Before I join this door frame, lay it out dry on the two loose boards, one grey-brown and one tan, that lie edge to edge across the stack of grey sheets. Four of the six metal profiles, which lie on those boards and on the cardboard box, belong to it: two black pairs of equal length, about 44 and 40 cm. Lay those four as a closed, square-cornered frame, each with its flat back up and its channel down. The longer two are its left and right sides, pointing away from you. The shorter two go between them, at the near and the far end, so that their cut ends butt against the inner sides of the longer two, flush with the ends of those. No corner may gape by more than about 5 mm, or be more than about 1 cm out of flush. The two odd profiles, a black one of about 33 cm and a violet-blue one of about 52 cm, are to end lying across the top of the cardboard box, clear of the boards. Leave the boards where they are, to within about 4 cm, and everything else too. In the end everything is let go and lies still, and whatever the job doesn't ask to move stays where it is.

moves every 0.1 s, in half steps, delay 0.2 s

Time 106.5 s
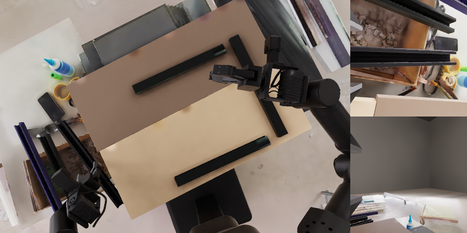C588 R522654283401500516500600500061e634669216 L409723202469587539578500562073e430686105

hold
hold
R500502500500500500513 L500508500500500500481
R500500500500500500513 L500516500500500500481
R500500500500500500509 L503522499498500499487
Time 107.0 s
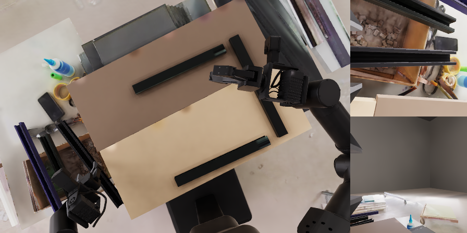C588 R522654282401500516500600500065e634669216 L409723203469586539578500562068e430686105

L504522497e496492491
L503518499e494488490
L499516497
L501512498
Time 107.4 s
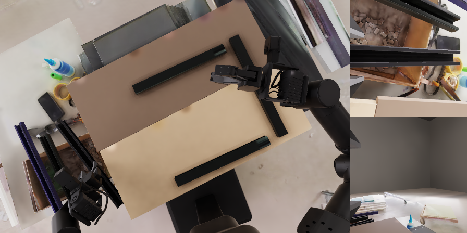C588 R522654282401500516500600500074e634669216 L409727203469587539578500562055e430687104

L499512497
L501512498
L501512498
Re495512497 L501512498
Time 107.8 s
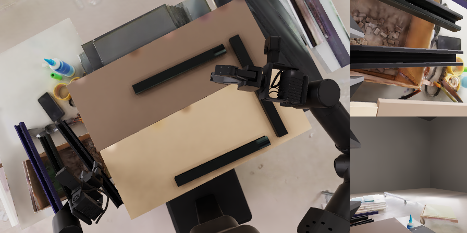C588 R522654282401500516500600500074e634669216 L409729203469587539578500562055e430686103

Re492512498 L501512498
L503512499e497494494
L501510498e497494494
L499510497
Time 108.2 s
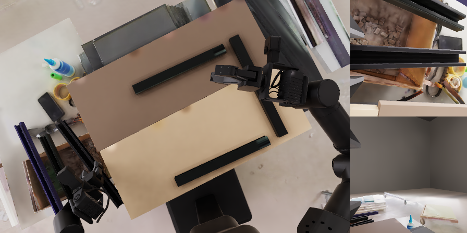C588 R522654282401500516500600500074e633670216 L409731203469587539578500562055e431687103

L498510499
L500512500
L501510498
L503510499
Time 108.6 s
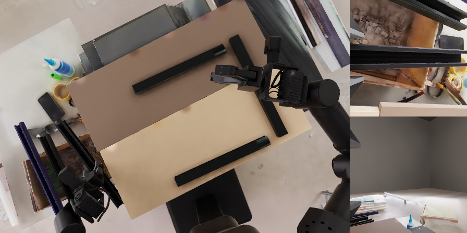C588 R522654282401500516500600500074e633670216 L409733202469587539578501562055e431686103

L501510498
L500508500
Re495510497 L500504500
Re495508497
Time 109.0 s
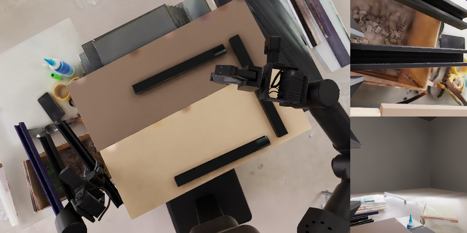C588 R522654282401500516500600500074e633671216 L409734202469587539578501562055e431687103

hold
hold
hold
hold
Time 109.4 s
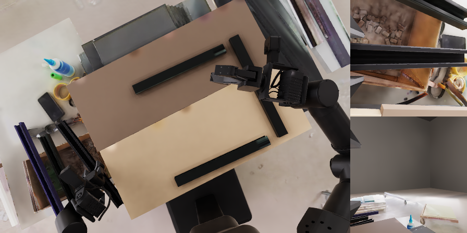C588 R522654282401500516500600500074e632671216 L409734202469587539578501562055e431687103

L500500500500500500460
L500500500500500500460
L500500500500500500460
L500500500500500500465
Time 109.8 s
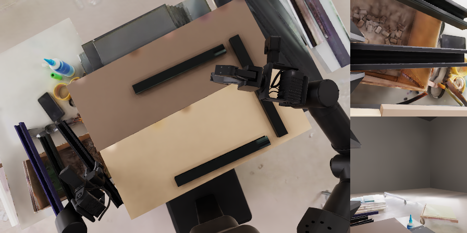C588 R522654282401500516500600500074e632671216 L409734202469587539578500562037e431687103

L500500500500500500464
L500500500500500500464
L498488499
L496476498
L490468497
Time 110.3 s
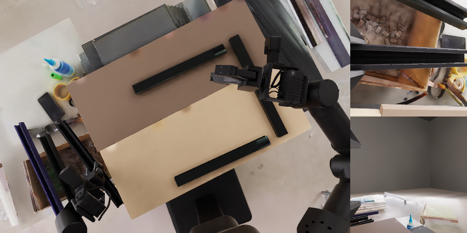C588 R522654282401500516500600500074e632671216 L409734202470587538578500562037e431686103

L489466499
L490466497
L492466498
L492468498
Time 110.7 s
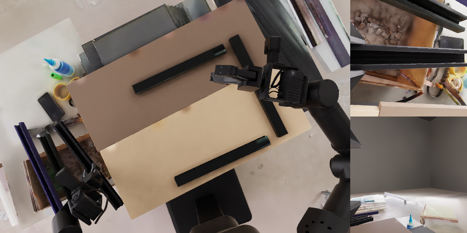C588 R522654282401500516500600500074e632671215 L408728202470587538578500562037e429685103

L492478498
L492476498e481474492
L492472498e476468489
L490468497
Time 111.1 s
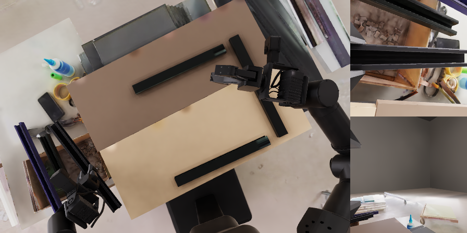C588 R522654282401500516500600500074e632671215 L407723201470587539578499562037e426682102

L491468495
L492466498
L492466498e478464490
L492468498e477460488
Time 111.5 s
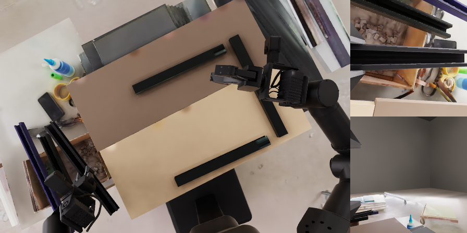C588 R522654282401500516500600500074e632671215 L406718201470587538578500562037e423677101

L493478496
L496490498
L498496499
hold
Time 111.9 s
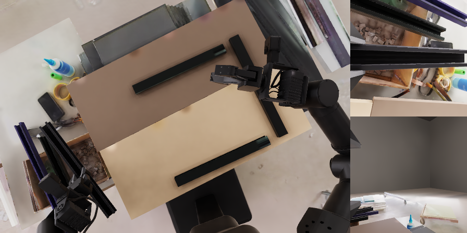C588 R522654282401500516500600500074e632671215 L405713200469587539578500562037e420673101

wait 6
L509502509506500494490e504508502
L536506535514498478490e512526511
L575508572525498457490e523550528
L612496612538500438490e532570551
L642468649550502424490e542582575
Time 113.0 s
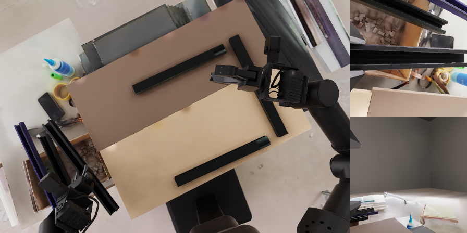C588 R522654282401500516500600500074e632671215 L413714207482587546577483562037e423678104

L666428673556506417490e547584598
L684384682558512413490e550576622
L689344676557518415490e552562639
L684318656553522422490e553542646
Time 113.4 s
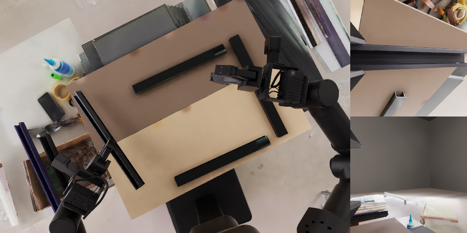C588 R522654282401500516500600500074e632671215 L445702239529561574551425542037e431691121

L672310624548524432490e550522640
L651324590538524446490e545506624
L616358558528520461490e537496597
L572410532517512477490e521494561
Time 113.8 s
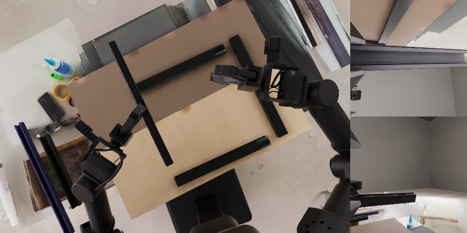C588 R522654282401500516500600500074e632671215 L479668264560512579510401508037e440698144

L530460512507506490490e509496525
L509490505
L504498502
L504496500
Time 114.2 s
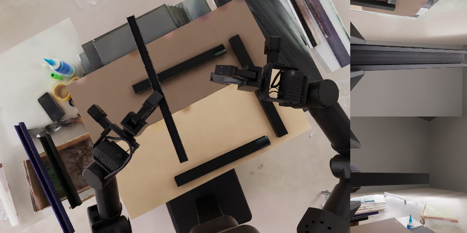C588 R522654282401500516500600500074e632671215 L487657268564501577500400501037e443698154

L503496499
L503496499
hold
hold
hold
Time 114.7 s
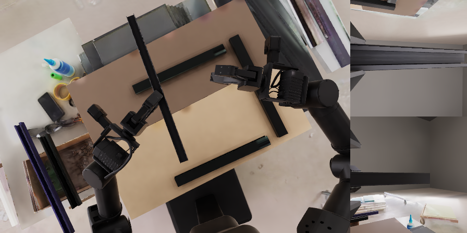C588 R522654282401500516500600500074e631672216 L488656268565500576500400501037e444698154

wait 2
R480506503e487508507
R426518510497504501500e452530522
R360522507e408546539
R314508482e380544551
R315488464503494504500e378528550
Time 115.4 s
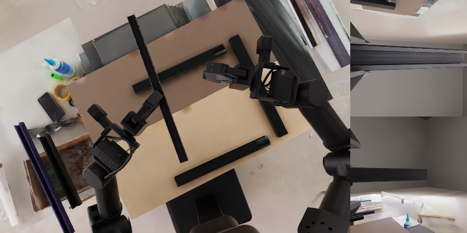C588 R509658285402501520500600498074e623676219 L488656268565500576500400500037e444698154

R368480463504494502500e411512534
R442486480e459502517
R487492495
hold
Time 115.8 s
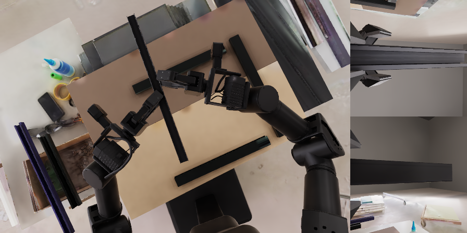C588 R483657279401500517499600499074e607681226 L488656268565500576500400500037e444698154

hold
hold
R500498500500500500460
R500498500500500500460
R500498500500500500460
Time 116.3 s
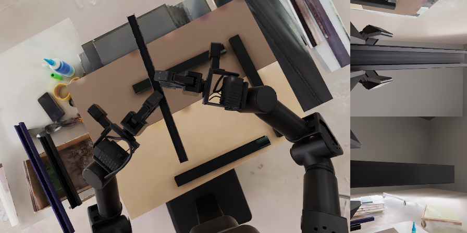C588 R483656280401500517500600500063e606681226 L488656268565500576500400500037e444698154

R500500500500500500460
R500500500502500501463
R500500500500500500463
R500500500500500500463
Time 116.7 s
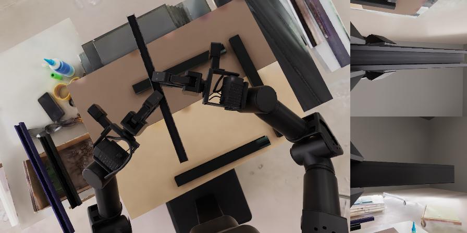C588 R483656280401500517500600500037e606681226 L488656268565500576500400500037e444698154

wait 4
L500502500500500500538
L500502500500500500538
L500502500500500500533
L500502500500500500514
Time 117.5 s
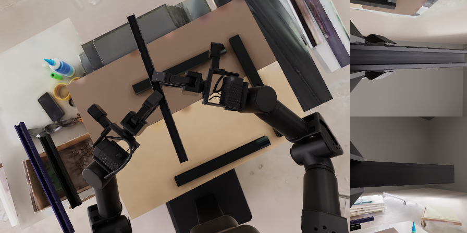C588 R482657280401500517500600500037e606681226 L488656268565500576500400500060e444698154

hold
hold
hold
hold
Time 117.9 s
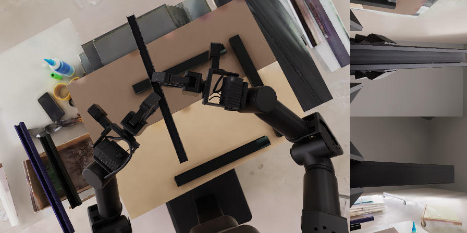C588 R483656280401500517500600500037e606681226 L488656268565500576500400500073e443698154

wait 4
L488504501497500501500e497498501
L457512495493502505500e491494500
L413518485488502509500e480490499
L371516474487500511500e471486496
L345510460490500510500e467482494
L331500443496498512500e465480493
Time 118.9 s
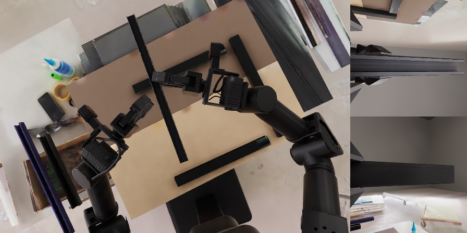C588 R483656280401500517500600500037e606681226 L474660264567509573505400508073e440696154

L331492434502494513500e466480491
L350488433507490513500e471484491
L379488442509490509500e479486493
L423490461506494506500e486490497
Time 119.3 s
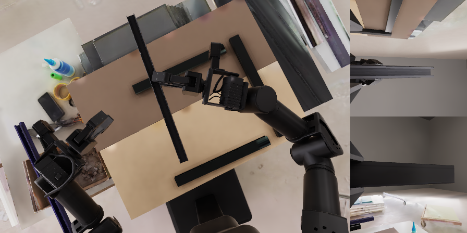C588 R483656280401500517500600500037e606681226 L443660251565516574514401508073e435693152

L467494485e494494499
L492496498
hold
hold
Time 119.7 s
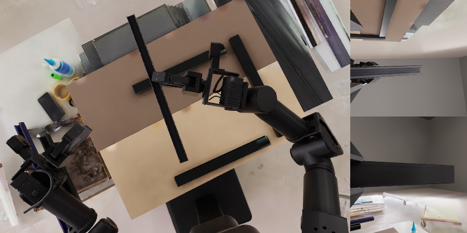C588 R483656280401500517500600500037e606681226 L434659247563515576516401506073e433692151

hold
R491504495501498498490e496498503
R474518481500496491490e486496509
R446536462500492479490e472494514
R422552438501486469490e455490521
R408564417506482460490e442484528
